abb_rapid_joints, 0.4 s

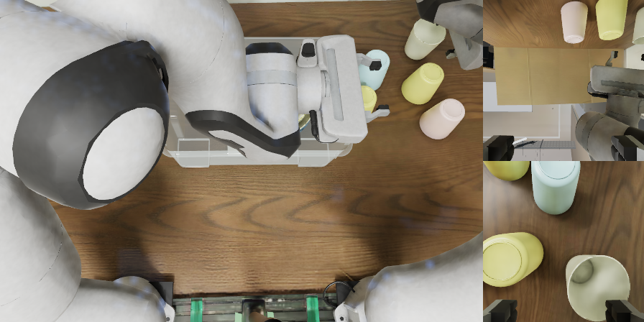R joints -12 27 -5 -119 12 152 -83, 580 -428 131, 11 3 -99, 97 20 12, 69. L joints -7 21 -31 -133 -121 115 27, 385 -214 252, 4 -100 0, 100 4 0, 78. Camera 30 38 891, 32 -1 -95, 0 -100 1
T_ROB_R: MoveAbsJ [-11.9,27.1,-5.3,-119.4,12.2,151.6,-83.3], vmax, fine, tool0;
T_ROB_R: g_MoveTo 68.5;
T_ROB_L: MoveAbsJ [-6.9,21.0,-31.0,-132.8,-121.2,115.2,26.8], vmax, fine, tool0;
T_ROB_L: g_MoveTo 77.7;

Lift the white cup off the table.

T_ROB_R: MoveAbsJ [-12.1,28.1,-5.0,-117.8,12.2,150.8,-83.7], vmax, fine, tool0;
T_ROB_R: g_MoveTo 70.2;
T_ROB_L: g_MoveTo 78.0;
